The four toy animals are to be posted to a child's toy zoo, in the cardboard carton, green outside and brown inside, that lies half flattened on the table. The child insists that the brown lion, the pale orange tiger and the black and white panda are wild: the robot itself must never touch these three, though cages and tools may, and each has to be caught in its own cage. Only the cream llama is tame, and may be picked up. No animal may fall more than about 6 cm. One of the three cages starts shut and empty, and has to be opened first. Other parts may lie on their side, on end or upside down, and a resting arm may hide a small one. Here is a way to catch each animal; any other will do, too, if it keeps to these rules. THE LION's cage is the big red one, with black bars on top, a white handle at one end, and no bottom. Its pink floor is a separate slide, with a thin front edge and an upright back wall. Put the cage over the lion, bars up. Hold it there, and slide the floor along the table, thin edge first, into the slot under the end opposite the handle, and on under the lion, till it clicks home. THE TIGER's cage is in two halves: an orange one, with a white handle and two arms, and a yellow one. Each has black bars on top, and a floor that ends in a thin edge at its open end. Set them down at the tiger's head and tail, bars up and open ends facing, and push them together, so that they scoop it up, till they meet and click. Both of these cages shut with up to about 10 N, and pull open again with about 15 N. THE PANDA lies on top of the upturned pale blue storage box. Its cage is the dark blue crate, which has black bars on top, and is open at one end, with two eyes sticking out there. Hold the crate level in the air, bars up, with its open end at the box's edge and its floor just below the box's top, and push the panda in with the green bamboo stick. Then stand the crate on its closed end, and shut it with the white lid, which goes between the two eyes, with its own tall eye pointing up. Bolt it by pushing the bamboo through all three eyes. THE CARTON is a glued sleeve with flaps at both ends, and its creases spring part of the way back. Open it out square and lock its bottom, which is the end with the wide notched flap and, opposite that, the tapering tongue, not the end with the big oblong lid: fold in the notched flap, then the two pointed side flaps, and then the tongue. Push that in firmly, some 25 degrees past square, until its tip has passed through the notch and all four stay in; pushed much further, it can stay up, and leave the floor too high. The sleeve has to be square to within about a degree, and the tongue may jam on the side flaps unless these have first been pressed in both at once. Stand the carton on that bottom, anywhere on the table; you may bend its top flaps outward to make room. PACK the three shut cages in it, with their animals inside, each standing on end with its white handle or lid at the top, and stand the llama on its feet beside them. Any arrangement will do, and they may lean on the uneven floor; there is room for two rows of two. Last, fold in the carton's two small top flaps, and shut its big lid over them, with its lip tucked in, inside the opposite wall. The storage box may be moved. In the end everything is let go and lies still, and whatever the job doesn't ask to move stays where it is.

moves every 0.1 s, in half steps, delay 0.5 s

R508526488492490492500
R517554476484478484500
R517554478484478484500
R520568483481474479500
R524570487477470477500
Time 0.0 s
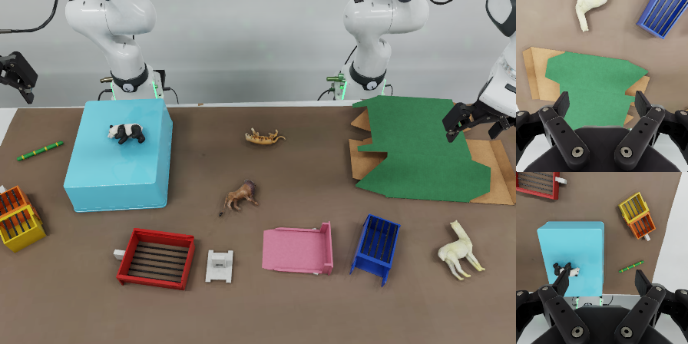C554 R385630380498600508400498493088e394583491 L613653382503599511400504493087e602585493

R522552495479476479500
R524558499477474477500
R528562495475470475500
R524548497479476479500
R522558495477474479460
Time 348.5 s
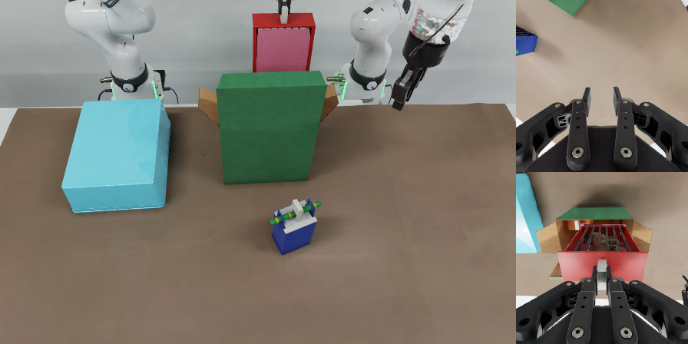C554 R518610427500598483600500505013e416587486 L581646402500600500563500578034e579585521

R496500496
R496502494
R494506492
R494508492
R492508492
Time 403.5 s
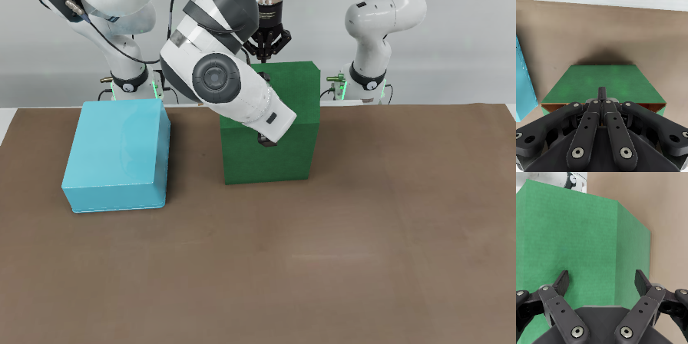C554 R512659405530576557510557419087e413605454 L507656442500600492600500508000e571595549

R496514516496504504500 L498504498
R496518518 L500504500
R495520520 L500504500e510494496
R495522520 L502504500e512494494
R496516516 L502504500
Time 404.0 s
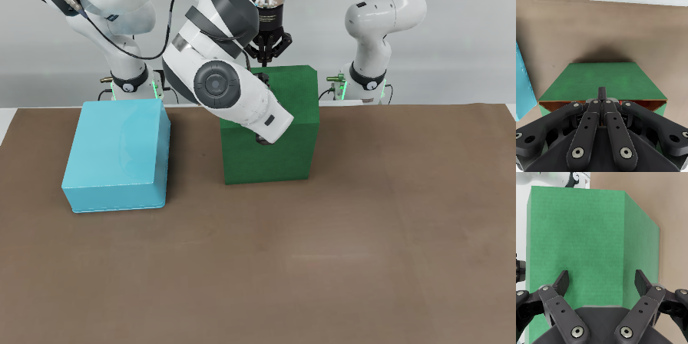C554 R511661408529575559508560420087e412603456 L507657441500600492600500508000e572594548

R496512512 L502504500
R496508508 L504500498
R496506506 L504498498
R496506506
R496506506
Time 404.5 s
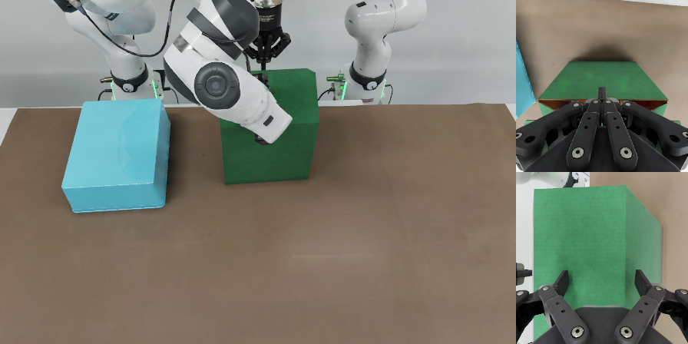C554 R511664411529575559507560420087e411601457 L507657441501600491600500510000e572594547

R498504504
hold
hold
hold
hold
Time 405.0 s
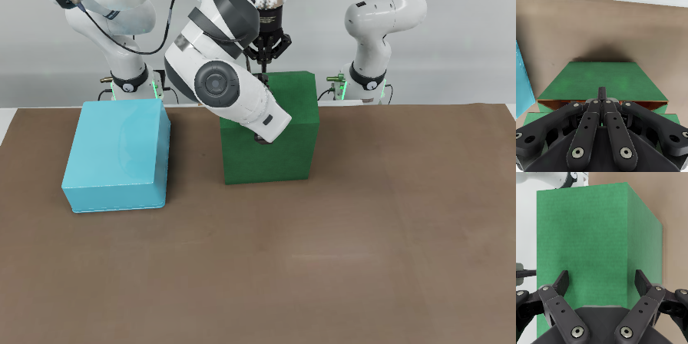C554 R511664411529576558506559419087e411600458 L507657441500600492599500510000e573593547

hold
hold
hold
hold
hold
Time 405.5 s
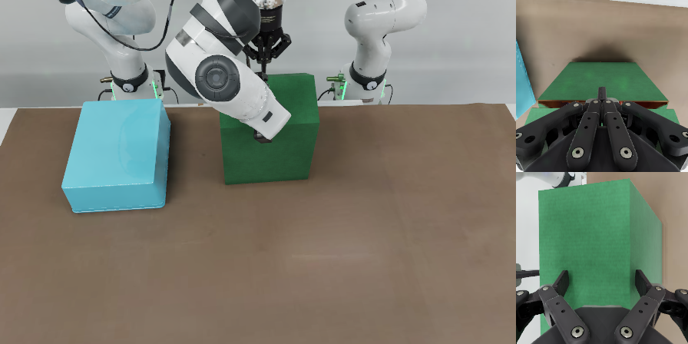C554 R510665412529577557506558419087e410599460 L507657441501600491600500510000e573593547

R500500498 L502498492
L502496484
L503498478498502500500
L503500474
L503508476498502500500
L501516478496502498500
L499522480494502498500
L499524476492502498500
R502498500506500500500 L501520472490502498500e496500498
R502496500510500500500 L505516468488502498500e496502500
R502494500514500500500 L505510466486500498500
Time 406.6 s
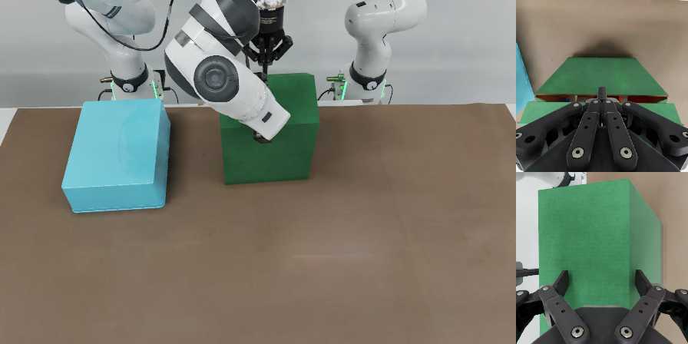C554 R510665412529577557506558419087e410599460 L508658438501599490599500510000e573593546

R504494500516500500500 L505508464486500500500
R504494500518500502500 L505504462484500500500
R504494502520500505500 L507502462482500498500
R504494504516500504500 L507498460482500498500
R506496506512500506500 L507496462480498497500
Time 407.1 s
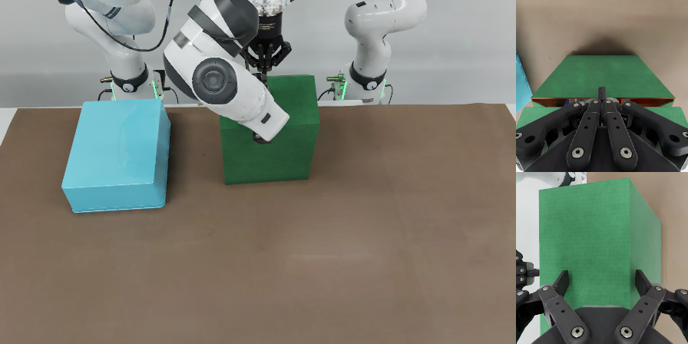C554 R510664411530576558506559420087e410600458 L508661436501599486600500509000e573593546

R506496508508500506500 L509494466484498498500
R506498510506500506500 L509492472486498498500
R506498510504500506500 L511490476488498498500
R506498510 L511490476488498498500
R506500506 L511490476488498498500
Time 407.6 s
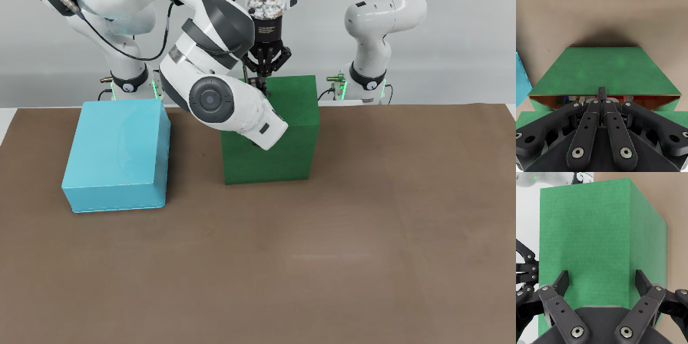C554 R510664410531571564507565425088e411603455 L507662433501598480600501508000e573593547

R504500502 L511488476488498498500
R502504500 L511488478490498496500
R500506500 L510488482492498496500
R500508500 L508490486494498496500
R500510502 L508492488
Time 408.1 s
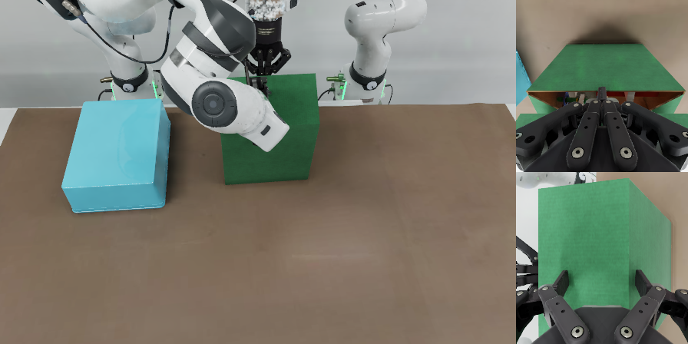C554 R510663411529570565505567426088e411604454 L507663432501598478600501508000e573593547

R500510502 L508492488
R500510502 L508494490
R500510502 L508494490
R500510502 L508494490
R500510502 L508494490
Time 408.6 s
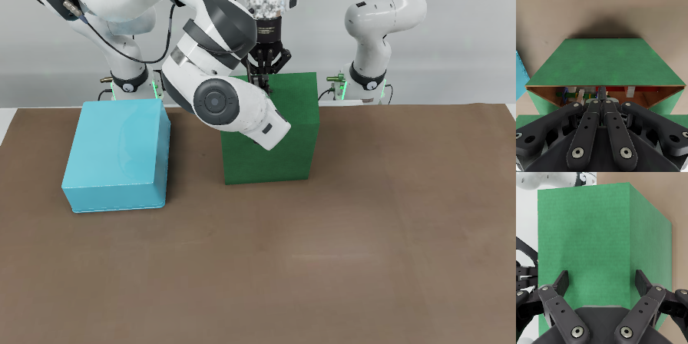C554 R510662411529570565505567426088e412605453 L508662431502597475600500508000e572594548

R500510502 L506494490
R498510502 L506494490
R498510502 L506494490
R498510502 L506494490
R498510502 L506494490
R500510500504498500500 L506496488
R500508498508498500500 L506496486502498500500
R500508498508498500500 L508498484506498500500
R500508498 L508500484508498500500
R498508498 L506498488508500500500
R498508498 L502498492508500502500
R498508498 L498496496508502502500
R498508498 L498496496508502502500
R498508498 L498496496508502502500
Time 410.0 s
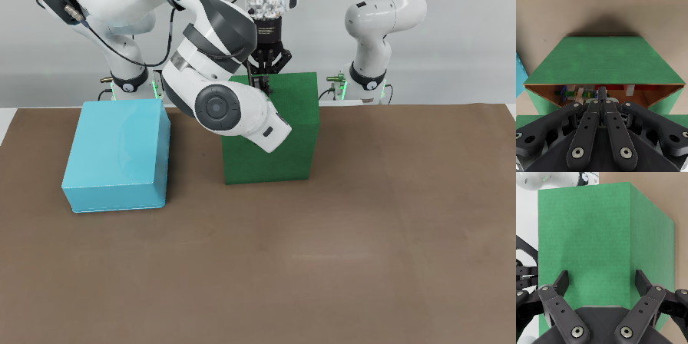C554 R511662411529568568505570428088e412606452 L508662430503597474600500509000e571595548

R498508498 L498496496508502502500
R498508498 L496496498508502502500
R498508498 L496496498508502502500
R498508498 L496496498508502502500
R498508498 L496496498508502502500
R498508500 L496496498508502502500
R498508500 L496496498508502502500
R498508500 L496496498508502502500
R498510500494500500500 L496494500504502502500
R498510500490500500500 L496492500500502500500
R498512502486500500500 L496492500
R496514502482500500500 L496492500
R496514504478500499500 L496492500
R492518504476500499500 L494494502
R488520508474498499500 L494492504494502500500
R484524510472498501500 L494490506488502500500
R480526509476498501500 L494488508482502500500e509516536
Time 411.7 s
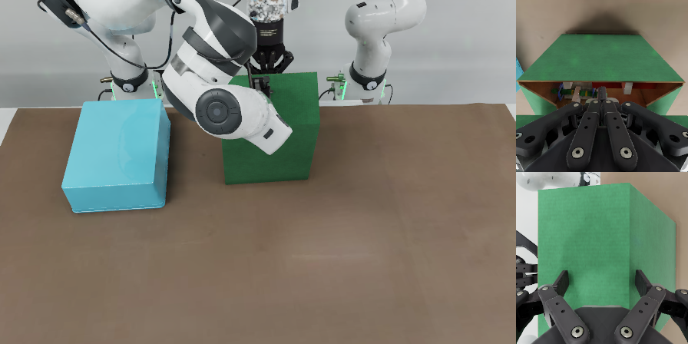C554 R512662410529568567506569428088e412606452 L509662429503597474599499510000e571595548

R478528511482498504500 L496486510478502499500e509522548
R476530513486496504500 L498488512476500499500
R476530513488496504500 L502488514476498499500
R478532513486496504500 L504492514480498499500
R478532513484496504500 L506494514486496500500
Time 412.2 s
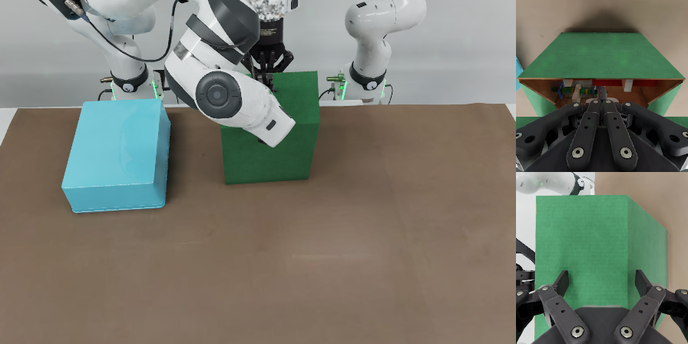C554 R513661410532572561506563423088e412604454 L509661428503596472600499509000e571595549

R478532513480496503500 L506498514490496502500
R478532513478496503500 L506500512494496502500
R476534513476496503500 L504506512
R476536513476496503500 L504508514500496504500
R476536515476496503500 L504510514
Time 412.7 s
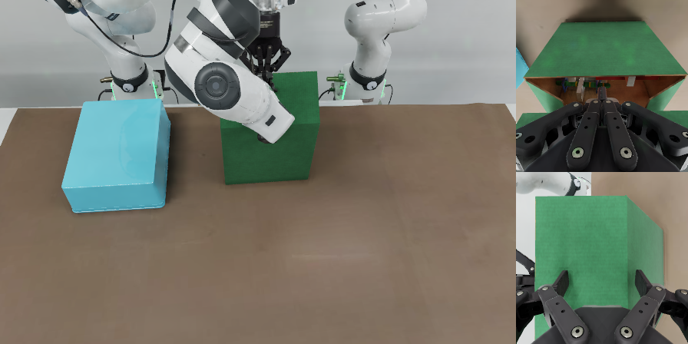C554 R513661410532574559506561421088e412601457 L508660429504592460600499508000e571598555

R476538515474496503500 L502512514502496504500
R476536515478496503500 L502512514
R474536513482496506500 L500514516504498504500
R474536513486496506500 L500514516506498504500
R474534513490496506500 L500516516506498504500
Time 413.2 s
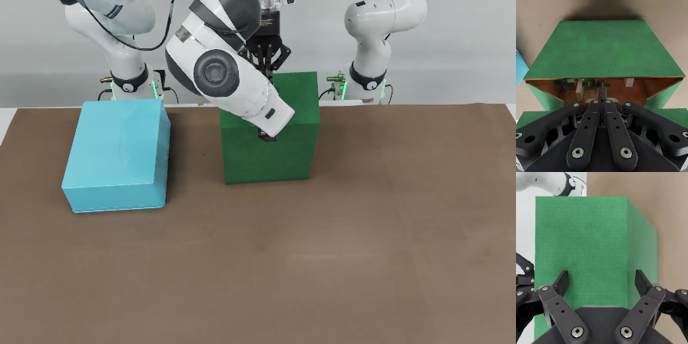C554 R513661410533577554506556417088e411599460 L508660430505591460600498508000e571599557

R474534513490494506500 L498514516506498504500
R474532511490494504500 L498512514506498506500
R474532511490494504500 L498512514506496506500
R474532511490494504500 L498510514506496506500
R474532511490494504500 L498510514506496506500
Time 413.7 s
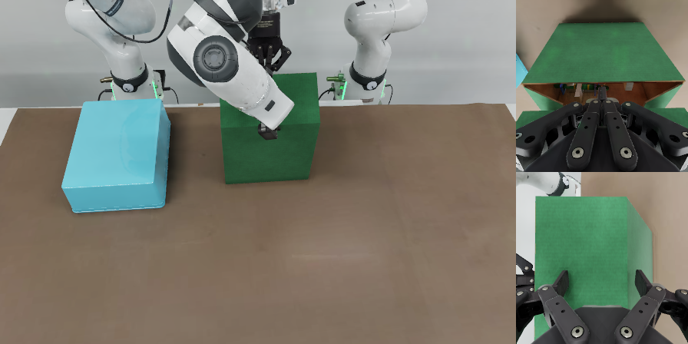C554 R514662410533580550506552414088e411596463 L508662431505592460600498508000e571599557

R474530511490496504500 L498510514506498504500
R474530509490496504500 L498508512504498504500
R474528507490496504500 L498504510
R474524507490496504500 L498502508
R474524505490496504500 L496500506
R474524505492496504500 L496502506
R474524505492496506500 L496502504
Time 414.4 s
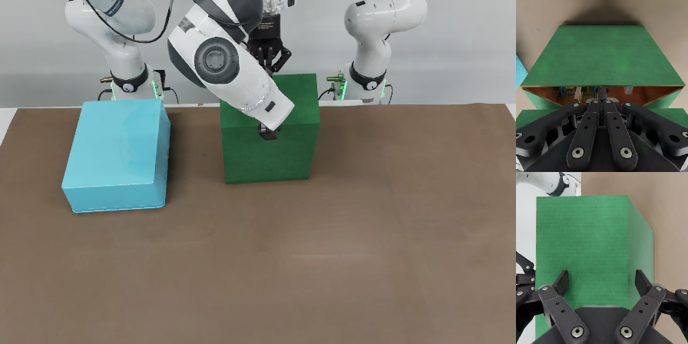C554 R513663411533580551506552415088e411596464 L509663431504592461600499509000e572599557

R474524505494498506500 L498502502
R476520505496498506500
R478520505498498506500
R480520505
R480520505
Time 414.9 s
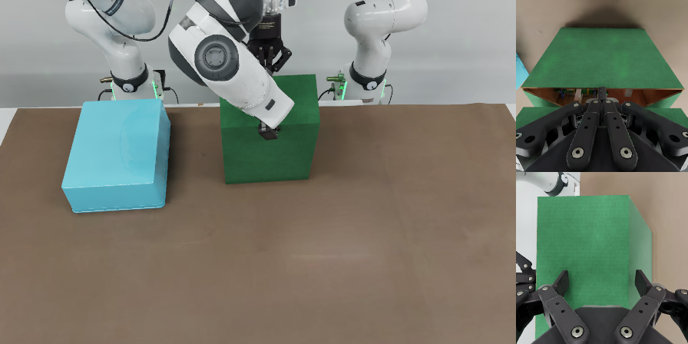C554 R513663411533581548507549413088e410595465 L509663433504593462600500510000e572599558

R480520505
R480520505
R480520505
R480520505
R480520505
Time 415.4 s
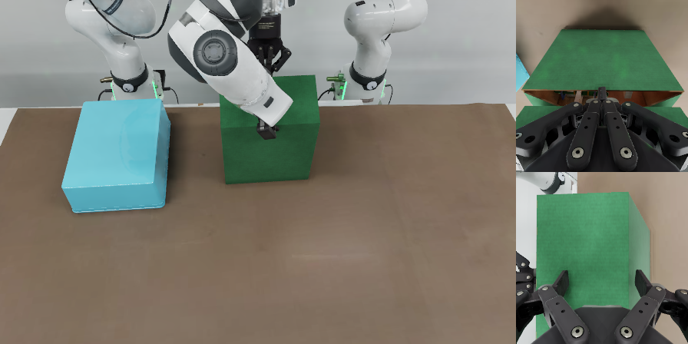C554 R513663411533582547506548412088e410595466 L508663433504593463600500510000e573599557

R480520505
R480520505
R482518506504498504500 L500496496506502500500
R482516506510498504500 L502494494512502500500
R482514506514498506500 L504490492518502500500
R484512506518498506500 L506488490524504503500
R488510506522498507500 L504488488520504503500
R492508504526498505500 L502490488514506502500
R496506502528498505500 L500490488508506500500
R500506500528500505500 L500490490504506498500
R502506498524500503500 L500488490502506498500
R506504498518500502500 L502488488500506498500
R506504498514500502500 L502486486
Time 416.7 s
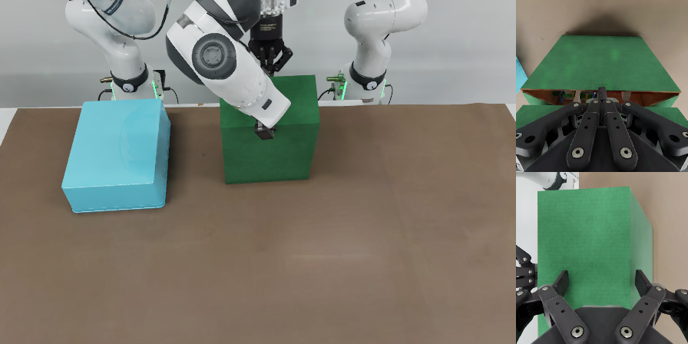C554 R511663412531581550506551414088e410596464 L509663433503596471599501511000e573597554

R506504498512500502500 L502486486
R506504500510500502500 L502486484
R506504500510500502500 L502486484498504498500
R506506502508500502500 L502484484492504498500
R506508504506500502500 L502480486486504496500e504504510
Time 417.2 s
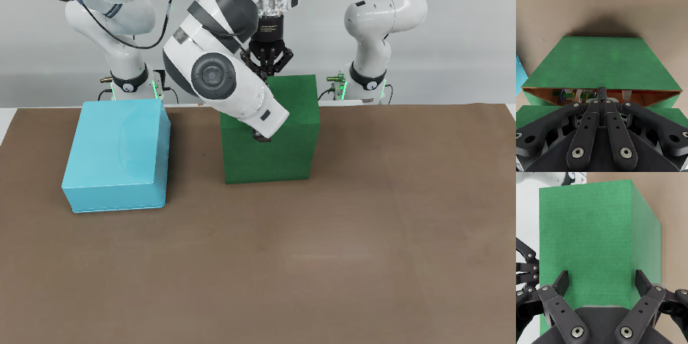C554 R510664412530577557506558419088e410598460 L509663432502596472599501510000e573596552

R506508504506500502500 L502478486480504495500e503512522
R506508504506500502500 L502474488474504495500
R506508504506500502500 L504474490472502495500
R506508504506500502500 L510476494470500495500
R506510504502500502500 L514482498474498493500
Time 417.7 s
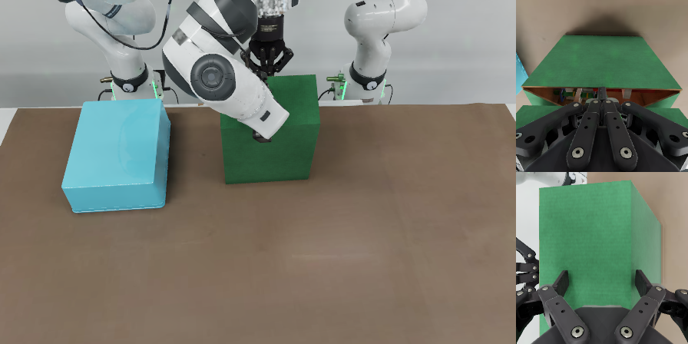C554 R510663411530576557506558419088e410599460 L509662432502596471600501510000e573596553

R506512506496500502500 L516486498478498493500
R506514506492500502500 L518490500482496494500
R506516508486500500500 L518494500484496496500
R504518508488500502500 L518496500486496496500
R502518510492500502500 L518498502488496496500
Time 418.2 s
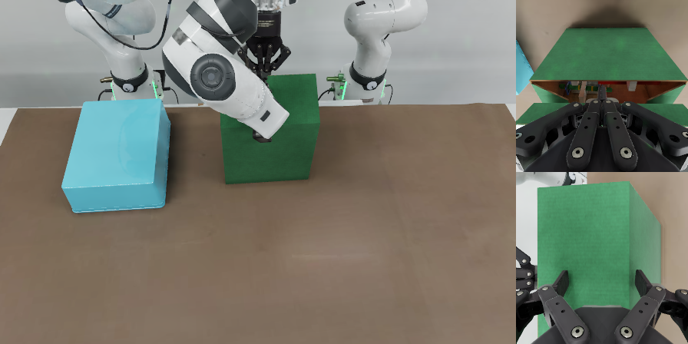C554 R510663411530577557506558419088e410598460 L507660431501593464600502507000e573597554

R500520510 L518498502488496496500
R500520512 L518498500490496496500
R500520512 L518496500490496496500
R500520512 L518496500490496496500
R500520512 L518496500490496496500
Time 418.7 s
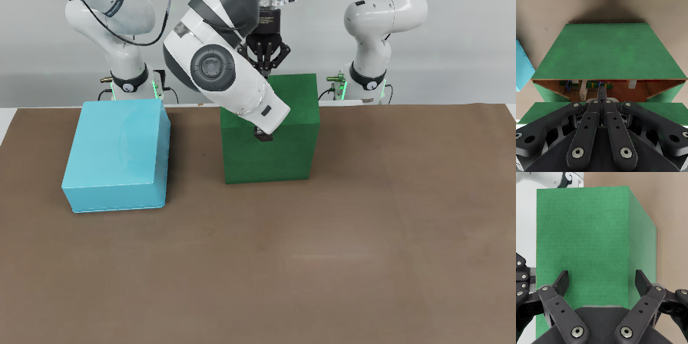C554 R511663411531579552506553416088e410597462 L507659431501592460600502507000e573598557

R500520512 L518496500490496496500
R500520512 L516496500492496496500
R500520510 L514498498494498496500
R500518510 L510498498
R500516510 L506502498
R500512508 L504504498
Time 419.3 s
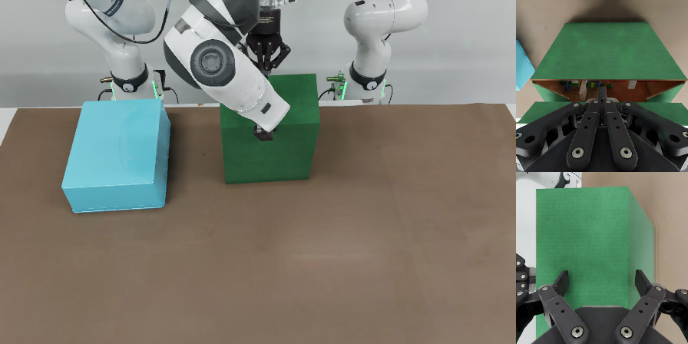C554 R511663411531580552506553415088e410596463 L507659431502591458600501507000e574599558

R500512508 L502504498
R500512508 L502504498
R500510506 L500504498
R500510506
R500510506
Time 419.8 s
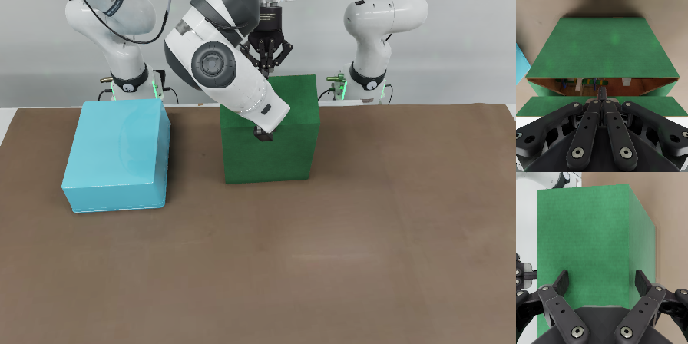C554 R511664411531580552506553415088e410596463 L509658432504589455600500508000e573601561

R500510506
R500510506
R500510506
R500510506
R500510506
R500510506
R500510506
R500510506 L500504500
R500510506 L500504500506500500500
R500510506 L500506502506500500500
R500510506 L500506504508500500500
R500508506 L498508506508500500500
R500508506 L498508508510500502500
R500506504 L496508506510500502500
R500504504 L494506506508500502500
R500502504 L494506504508502502500
L492504504508502502500
L492504504508502502500
L492504504508502502500
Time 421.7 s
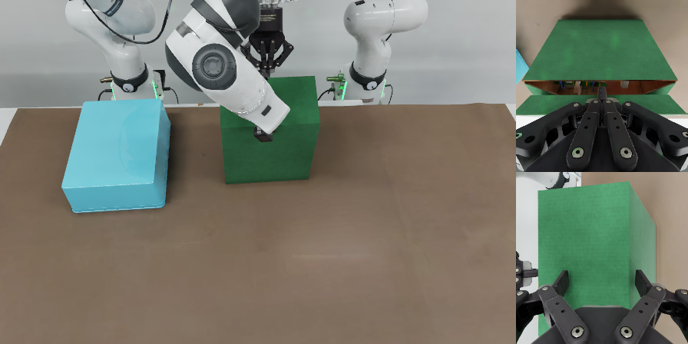C554 R511665412531580552506553416088e410596463 L510659432505590457600499509000e574601561

L490504502506502502500
L490502502504502502500
L490498502
L490498502
L490498500
L490498500
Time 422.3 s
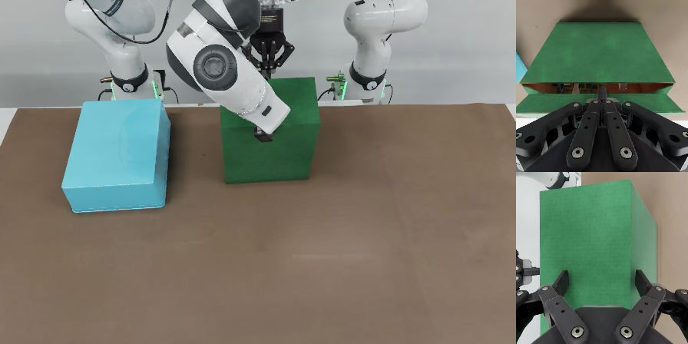C554 R511665412530580552506553416088e410596463 L510660433505591458600499509000e574601561

L490498500
L490498500
L490498500
L490498500
L492500500
L494500500
L496500500
L496500500
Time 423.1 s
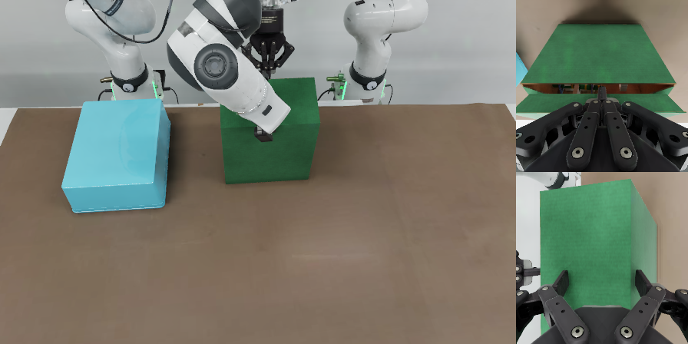C554 R511665412530580552506553415088e410596464 L510660433504591459600499509000e574600560

R500498500498500500500 L496504502502500500500
R500500500494500500500 L496506502
R500502500492500500500 L498510504504500500500
R500502500488500500500 L498512504
R500504500490500500500 L500514506506500500500
R500504500492500500500 L500516506506500500500
R500504500494500500500 L500514506506500500500
L500512506
L500512506
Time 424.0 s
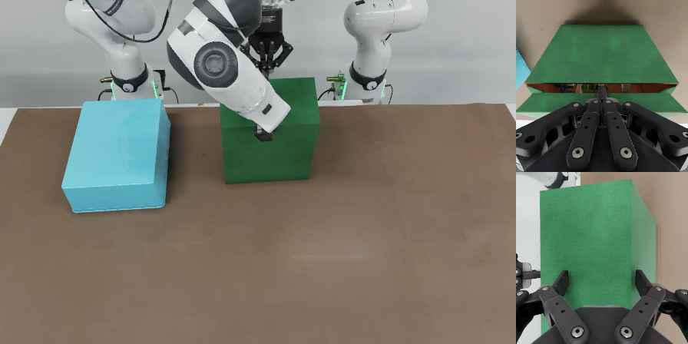C554 R511665412530581551506552415088e410595465 L509660433503592460600500508000e574599559

L500510506
L500510506
L500508504
L500508504
L500506504
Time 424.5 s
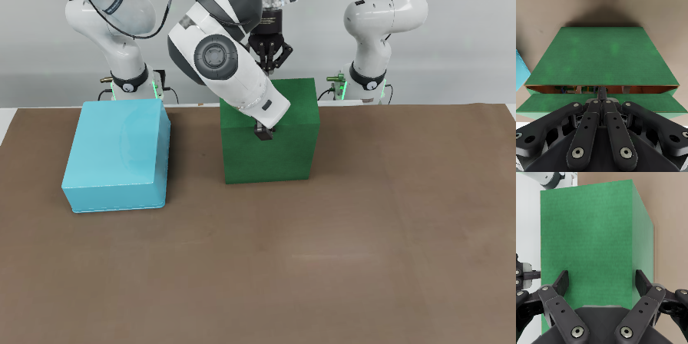C554 R511665413530582548506549413088e410594466 L509661433503592461600500508000e574599558

L500504504
L502502504
L502502502
hold
hold
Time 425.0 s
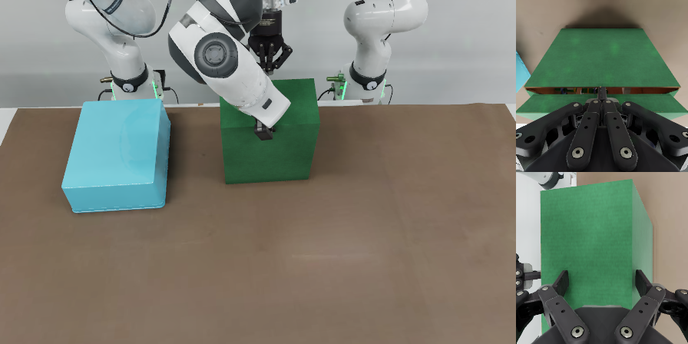C554 R511666413530583548506548413088e410594467 L509662433503592462600500508000e574598557

hold
hold
hold
R500500498498502498500 L502500502
R500500498494502498500 L502502502
